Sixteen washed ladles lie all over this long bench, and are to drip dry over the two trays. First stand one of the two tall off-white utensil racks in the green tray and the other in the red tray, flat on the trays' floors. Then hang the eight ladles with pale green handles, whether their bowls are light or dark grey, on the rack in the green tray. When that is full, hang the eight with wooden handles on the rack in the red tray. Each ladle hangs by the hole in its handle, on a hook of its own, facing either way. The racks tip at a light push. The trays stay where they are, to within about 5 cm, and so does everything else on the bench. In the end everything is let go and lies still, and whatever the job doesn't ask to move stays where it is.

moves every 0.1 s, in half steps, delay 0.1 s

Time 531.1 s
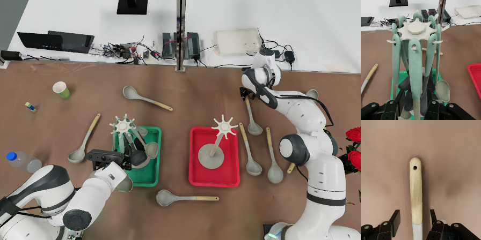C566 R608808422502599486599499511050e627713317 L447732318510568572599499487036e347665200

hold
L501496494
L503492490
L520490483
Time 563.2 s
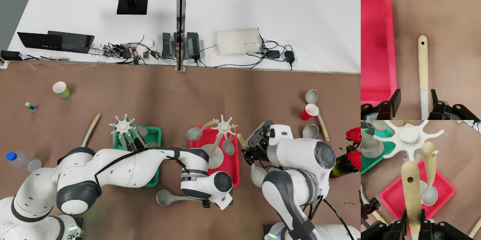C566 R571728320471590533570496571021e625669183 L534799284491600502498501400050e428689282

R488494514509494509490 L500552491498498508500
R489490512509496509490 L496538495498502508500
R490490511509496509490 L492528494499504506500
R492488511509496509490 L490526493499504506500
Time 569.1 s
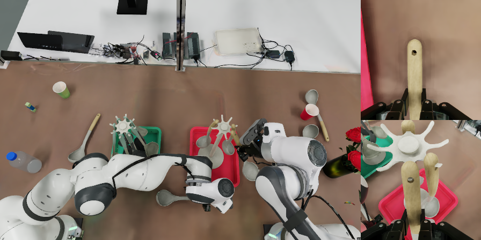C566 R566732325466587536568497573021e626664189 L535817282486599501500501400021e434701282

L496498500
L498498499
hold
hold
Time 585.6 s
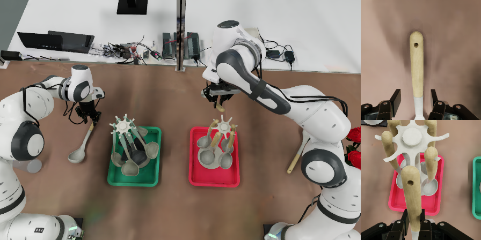C566 R546726367503595469401500489021e616678298 L383808380489592463596500472050e371677309

R500504487 L500550500
R498502490 L498544499
R495498493 L497536501
R492498494502504505490 L499524502
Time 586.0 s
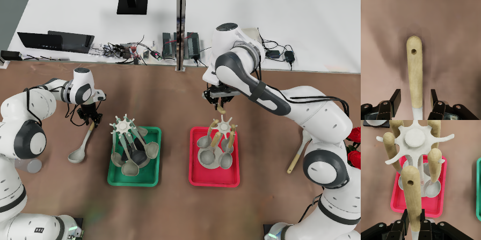C566 R547727366505595469401502489021e617677298 L383814380489592462596499472050e371679311

R491496495502504505490 L500514500
R489496494502504505490 L499508502
R492496494 L499506502
R494496494 L499504502
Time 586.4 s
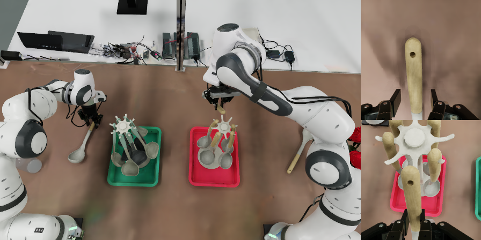C566 R547727366504595470401500489021e618676297 L383815380490592462596499472050e371680311

R496498495 L499504502
L499504502
L499504502
L499504502
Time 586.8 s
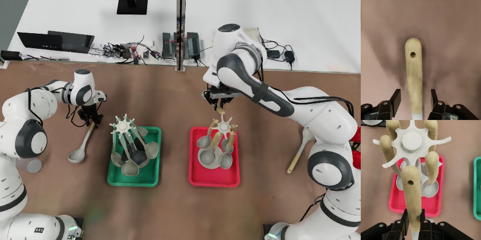C566 R547726365503595470400500490021e619675296 L383815380490592462596499472050e371681311

L499504502
hold
hold
hold
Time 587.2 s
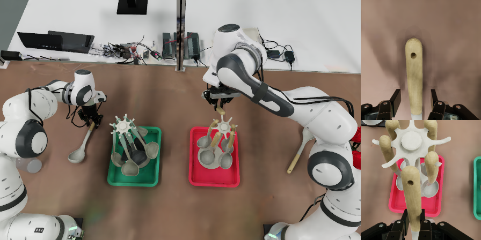C566 R547726365503595470400500490021e619675296 L383816380489592462596500473050e371681312

hold
hold
hold
hold
hold
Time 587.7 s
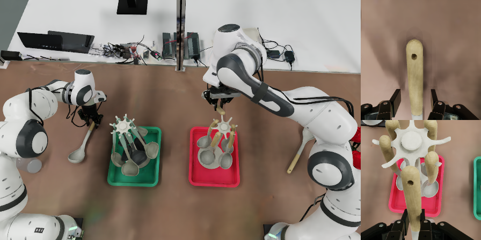C566 R547726365503595470400500490021e619675296 L383816380489592463596500473050e371681312

hold
R500514487 L501500498500502500460
R503526472 L501500498500502500460
R505526473 L501500498500502500460
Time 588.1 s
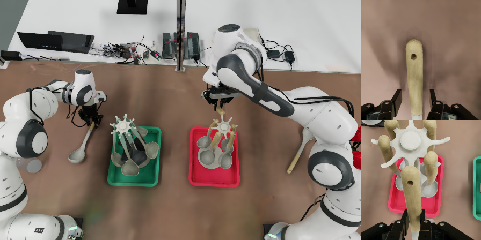C566 R546727364502595470400499490021e619674296 L383816380489592463596500472041e371681312

R509520478 L501500498500502500463
R508512484 L498500499500500500473
R507506488 L498500499500500500479
R505502491 L498500499500500500479
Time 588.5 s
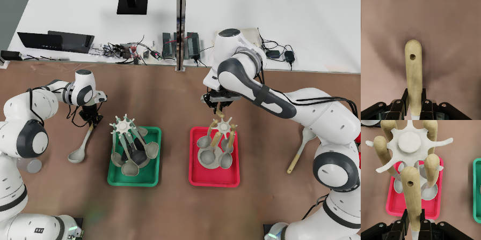C566 R546730362501595469400498490021e622673295 L383816380489592463596500472021e371681312

R506500494 L498500499500500500479
R504500497
hold
hold
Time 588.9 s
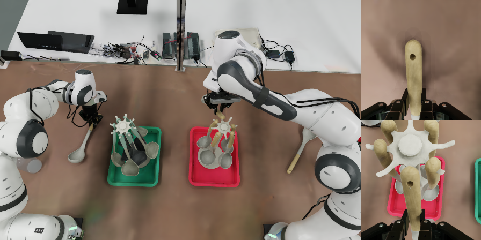C566 R547730361503595470400500490021e623671294 L383816380489592463596501472021e371681312

hold
hold
hold
R497500501499498502516 L501478498
R497500501499498502516 L503454499500502500490
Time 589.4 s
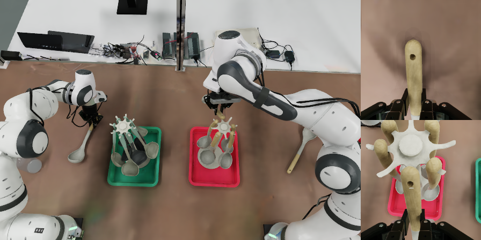C566 R547730361503595470400500490021e623671294 L383816380489592463596501472021e371681311

R497500501499498502516 L524418501504510497490
R499500502499498502509 L542382502506518497490
R500496504499500502500 L581366500509534496490
R502492508499502502500 L611362495514546496490
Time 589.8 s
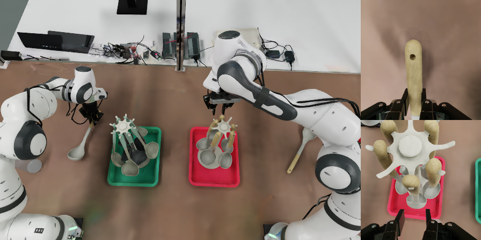C566 R547730361503595470400500490037e623671294 L386809383488594467595500468021e372678309

R513494518500516500500 L634376491515554492490
R525496529502528501500 L639394485515558492490
R544508546502550501500 L635392485515558490490
R562520558503568499500 L629384491515558488490
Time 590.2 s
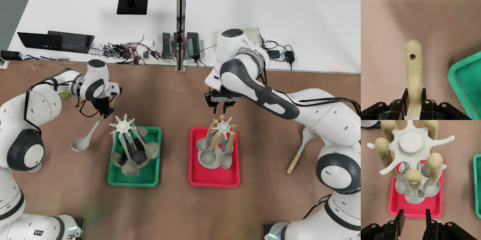C566 R549729364499595470400499498037e625671294 L407792385485597479584501445021e377670301

R578536562504578497513 L626374497516556483490
R586546559506584494513 L627366504517556482490
R587552553505586491511 L631362504517554480490
R588554547505586491500 L637364502516552479490
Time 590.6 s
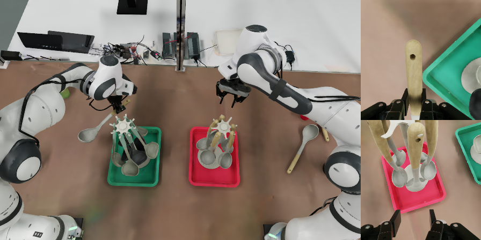C566 R559733375486596474407497537049e632669292 L428775386488599491565501424021e381665294

R588554544504586488500 L644368497515550476490
R590556543504586488500 L649372493512550473490
R591554541504586488500 L656378488511548467490
R591554541504584488500 L661382483510546464490
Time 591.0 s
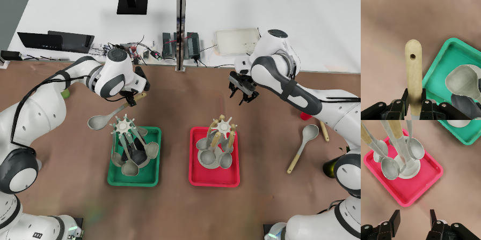C566 R572741384478596483432498573050e638666288 L449756387498600503543504410021e383662289

R595554539501584489500 L665388479509544462490
R593552538501584489500 L668394473508542459490
R594552536501584489500 L673402467506538454490
R592550535500584491500 L678408463504536450490
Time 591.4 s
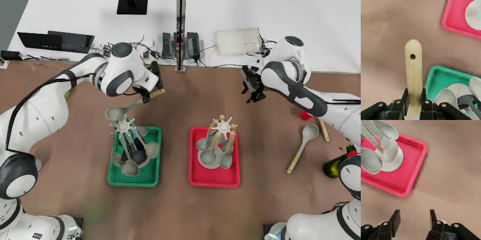C566 R587749392476597493470499595050e641664284 L473740384517598508523504403021e385661287

R592548531500584491500 L679420452503532447490
R593548529500584491500 L681428444501528446490
R592546526498582490500 L672442419500520448490
R592546524498582492500 L659450396498514452490
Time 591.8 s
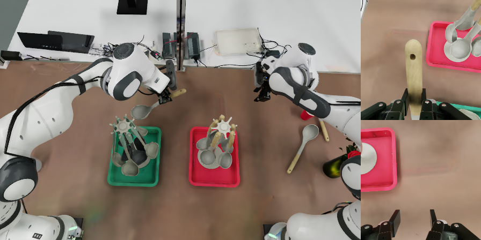C566 R603757399478598503514500599050e643663283 L498729377541591507509504400021e387661286

R590546518498582492500 L625466362499504463490
R590546518498582492500 L591478336499496472490
R588544513496582491500 L552490329499490484490
R587544512496582491500 L520496330501484494490
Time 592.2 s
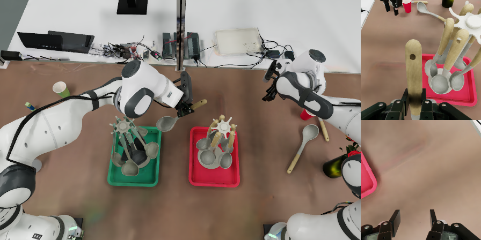C566 R619764403482598510555502583050e645663283 L521725358558581505505502400021e388659282

R584542508495580488500 L499502366501482498490
R584542508495580488500 L488506399502482501490
R583542506495580488500 L486508441500484500490
R581542505494580490500 L490508468498486499490
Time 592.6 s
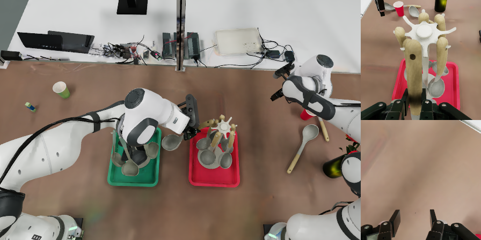C566 R634770404489598514586503552050e646664283 L525726338559580508509503400021e387654270

R582542503496580491500 L495506484498490499490
R580544504495580493500 L498502490496492498490
R580544504495580493500 L500496491498494499490
R578544503495578493500e490518527 L502494492499494497490
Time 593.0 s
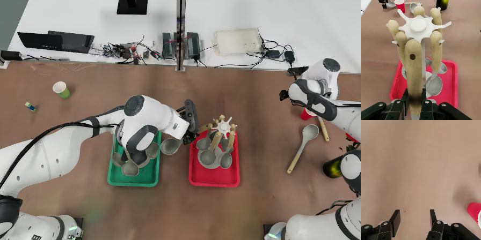C566 R648775404496599514600503509050e646664284 L524727336558581509512503401021e387653267

R578542503495578493500 L502492492499494497490
R578540503495578493500 L501492494499494497490
R577536504497580494500 L500492491
R578532507498580495500 L499494493
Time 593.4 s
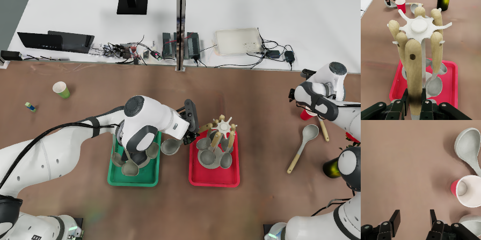C566 R663779402502599513594502466050e646666285 L524727336559580510513503401021e387653267

R579530508498580495500 L498494492
R579528505497578494500 L498496495
R577528504498578492500 L497498496
R573528503498578492500
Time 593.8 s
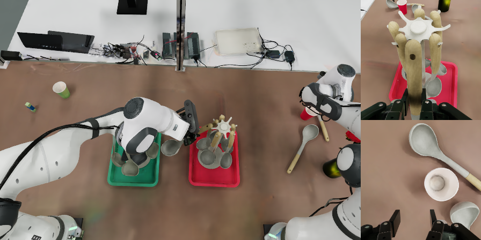C566 R677782400507599511571503429050e648667287 L524727335559580511515503401021e387653266

R570528501496578491500
R567526497495578493500
R564528495493580492500
R559528491493580492500
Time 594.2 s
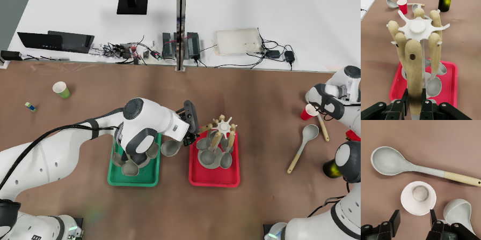C566 R690784398512599508534503406050e648669289 L524727335559580511515503401021e387653266

R553530490490580493500
R547530489490580493500
R541534488491580495500
R536536487491580495500
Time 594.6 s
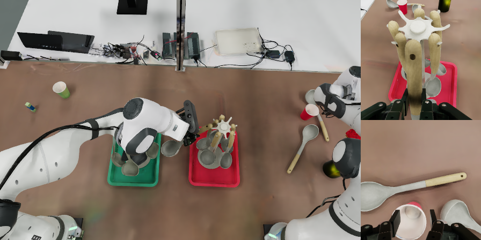C566 R701786395516599501491502400050e649672292 L524727335559580511515502401021e387653266

R528540485490580497500
R525542484490580497500
R518544483490582497500
R516546483492582498500
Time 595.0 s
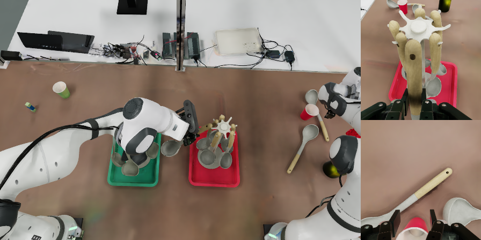C566 R708790390514599494449502414050e650676295 L524727335559580511515502401021e387653266

R512550481492582498500
R509552480492582498500e491550543
R504554480491578500500e490548540
R500554482491574500500
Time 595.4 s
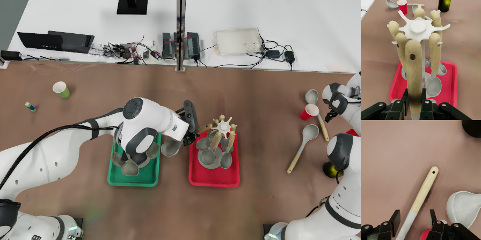C566 R713796385508599489417501444050e651680298 L524727335559580511515503401021e387653266

R493552487490562497500
R492552489490554497500
R487546495492538498500
R485540499491528500500
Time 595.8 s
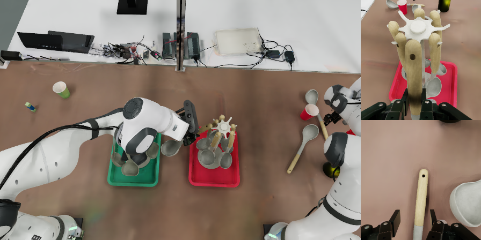C566 R716803382503599486403500476050e652684301 L524727335559580511515503401021e387653266

R482530504492516498500
R483522507492506498500
R482516509492500498500
R483512511492498498500
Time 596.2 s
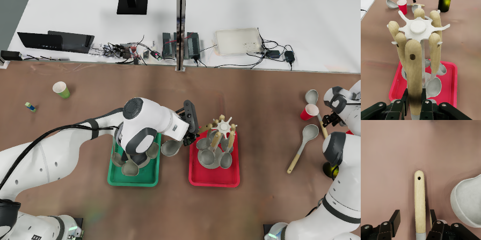C566 R716806380501599486401499486050e652685302 L524727335559580511515503401021e387653266

R483512511492498498500
R483512511492498498500
R485512508494496499500
R491508504
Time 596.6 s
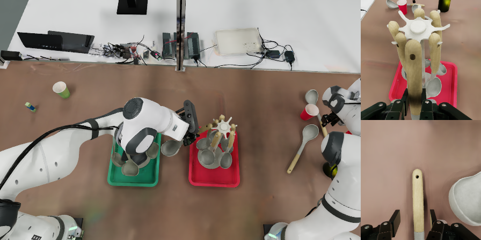C566 R714807381502599484401500486050e651686303 L524727335559580511515503401021e387653266

R497504501
R504498497
R505496496
R504496497
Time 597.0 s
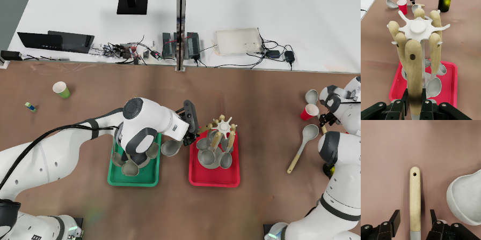C566 R713808382502598483401500485050e651688304 L524727335559580511515503401021e387653266

hold
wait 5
R498516499 L504502500
R499532502 L509506500
R499544502 L511508501
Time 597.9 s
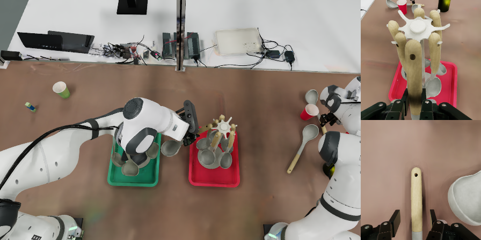C566 R714808382502598482401500485050e651688305 L524727335559580511515502401021e387653266

R501552503 L511506501
R503548506 L510504503
R505540512 L507500504
R505528512 L507500504
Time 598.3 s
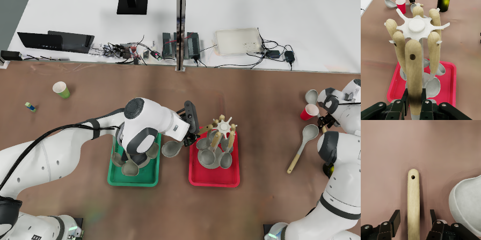C566 R713814380502598481401499485050e651690306 L524728335559580510514501401021e387653267

R505518512 L505498503
R504512514 L505498503
R504510514 L505500503
R502510513 L504500502
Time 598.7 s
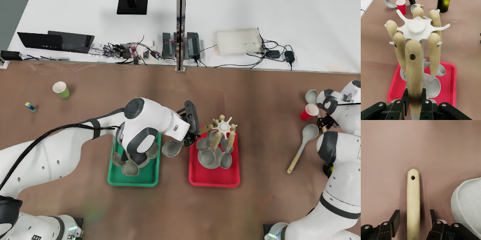C566 R713815380502598480401499485050e652691306 L525728335559580510514502401021e387653267

R502510513
R502510513
R502510510
R502508505
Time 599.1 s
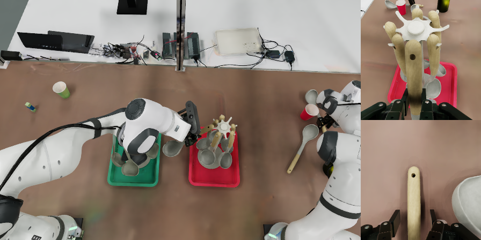C566 R714816381502598482401499485050e652692306 L525728335559580510514502401021e387653268

R501504503
hold
hold
hold
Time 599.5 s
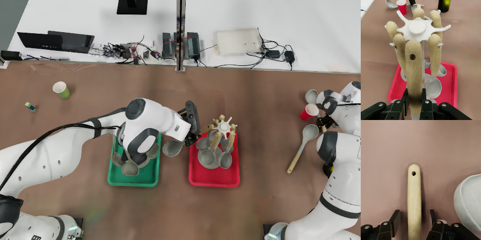C566 R714817382502598483401500485050e652692306 L525728335559580511515502401021e387653268

R500498500500500500460 L515516501
R500498500500500500460 L530530502
R500498500500500500460 L530530502
R500498500500500500463 L524522501
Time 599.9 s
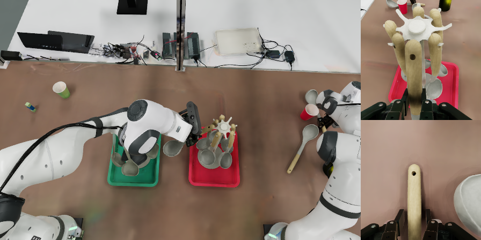C566 R714817382502599483401500485032e652692306 L527730335558580512515503401021e388654269

R500498500500500500473 L514510503
R500498500500500500479 L505502503
R500498500500500500479
R500498500500500500479
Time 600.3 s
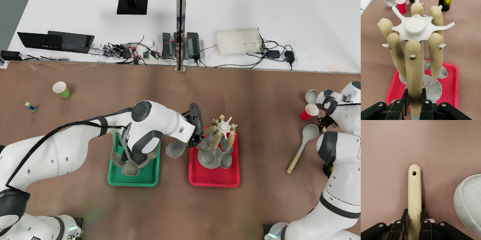C566 R714817382502599483401500485021e652692306 L529732336559580511515502401021e390655272

hold
hold
hold
hold
R502470501 L500502500500500500516
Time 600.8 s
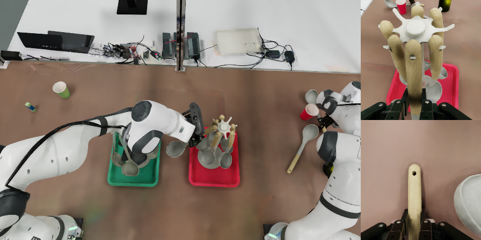C566 R714817382502599483401500485021e652692306 L529732336559580511515502401021e390655272

R504440502 L500502500500500500516
R512388504496494500490 L500502500500500500516
R519344503493490501490 L500502500500500500508
R521352502488476498490 L492494498
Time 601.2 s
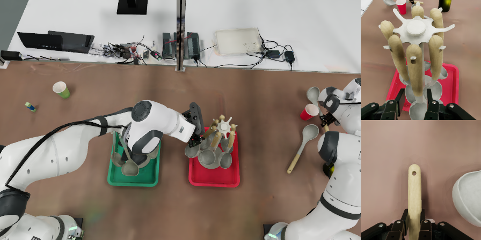C566 R715810384502599484401499484021e652690305 L529731336559580511515503401037e390655272

R520378501485464494490 L486486497
R486390488483450493490 L476468494
R453392477482440491490 L462454491498500504500
R402394462482430491490 L440428484
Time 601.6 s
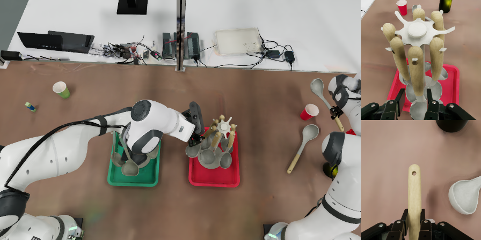C566 R716790386506598482406500465021e650683301 L529730336559580512516503401037e389655271

R362394445484422492490 L419408478
R333404423484420492490 L415404473
R321416407487418491490 L414410470501504503500
R322428397491418491490 L429438472
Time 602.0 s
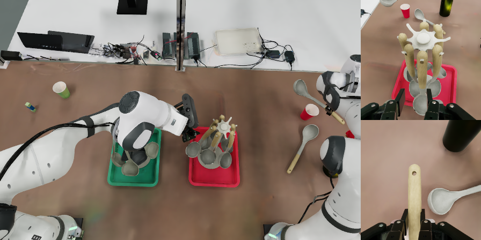C566 R698775385519596479426500433021e641671293 L522716336560579512516502401037e385652262

R324438391492418489490 L442464474
R330442385495418488490 L455492478498504504500
R337442384496418486490 L465506481498504504500
R343440383498416483490 L473512483498504504500
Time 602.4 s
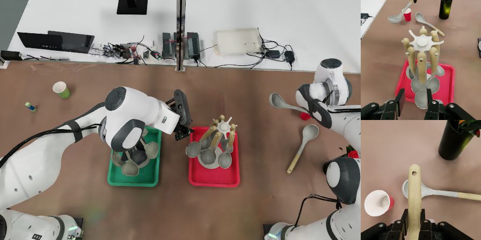C566 R671764374531594485459499409021e632657273 L516708335560579513516503401037e382650254

R350436382499416481490 L476512485498504504500
R355432380502416479490 L479510484496504503500
R362430380504416475490 L479510484496504503500
R368428378507418474490 L479510484496504503500
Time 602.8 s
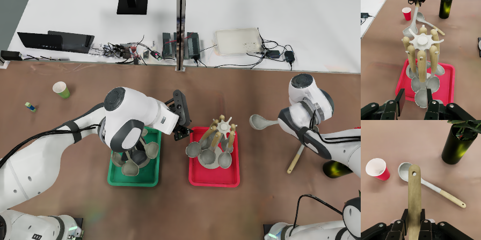C566 R646754361543590499500499400021e631649250 L516708335560579513517503401037e382650253

R373428376510420473490 L479510484498504504500
R379426375512422473490 L481508488
R383424375513424471490 L487504491
R386426378518424471490 L492502494
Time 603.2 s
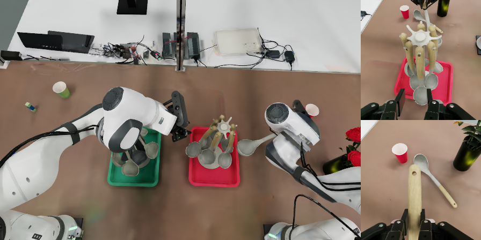C566 R622744346549585522540501408021e636649227 L514709333559580511515503401037e382649252

R385428385519426472490 L497500496
R382432390523426474490
R379434395524426476490 L504502502
R373438406525424479490 L505502503
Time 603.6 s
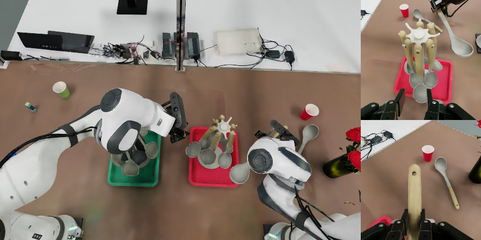C566 R600733330544576547572501431021e646655208 L512709333559580511515503401037e381649250

R370442413525422482490 L505500503
R361450424525418486490 L506500501
R351458435525414491490 L506500501
R359472450522420493490 L506500501
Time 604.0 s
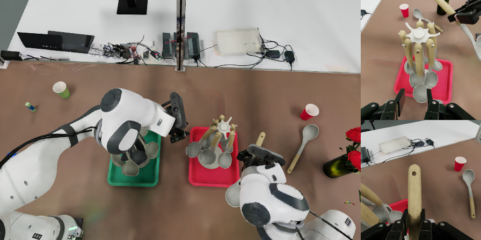C566 R577725316525567570594501465021e657661201 L512710333558580511515503401037e381649250

R367482461519426494490 L505500503
R399494478515442497490 L505500503
R421504490511456497490 L505500503
R453510500508470498490 L505498503
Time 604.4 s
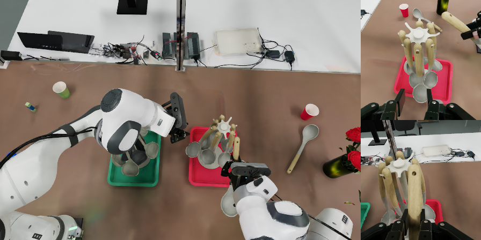C566 R557721310499560580600502499021e663663201 L512710332558580511515503401037e381649250

R469514506504480497490 L504498502
R482514509501488498490 L504496502
R490510511501492498490 L504496502
R494508508501494498490 L504496502
